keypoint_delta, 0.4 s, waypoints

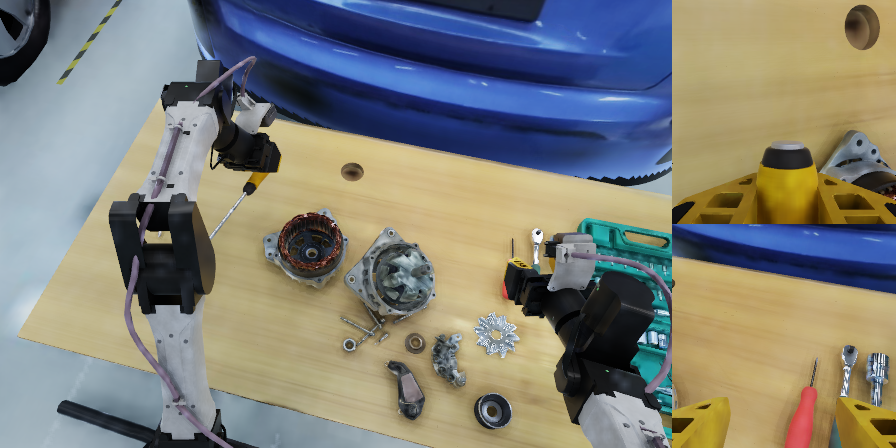R 318 654 282, -4 47 88, 100 0 4, 52. L -134 705 511, 40 90 20, 89 -33 -30, 22. Camera 824, 0 88 48, 100 0 0

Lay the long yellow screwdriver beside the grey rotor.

R490480450434449485424437531 L587453460531475465573472439
